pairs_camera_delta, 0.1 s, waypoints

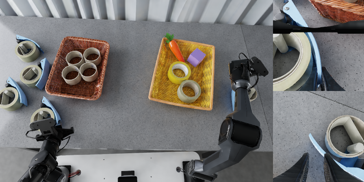R 475 -49 877, 47 14 87, 36 87 -33, 20. L -339 142 824, -19 -42 88, 97 -20 11, 5. Camera 868, 4 -40 -92

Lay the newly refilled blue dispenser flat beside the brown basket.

R: position x=+10 y=-3 z=-1 rotation rx=-1.0 ry=+2.5 rz=-2.1 grip=-1 | L: position x=-3 y=+3 z=+0 rotation rx=-0.2 ry=+0.3 rz=-1.9 grip=-5
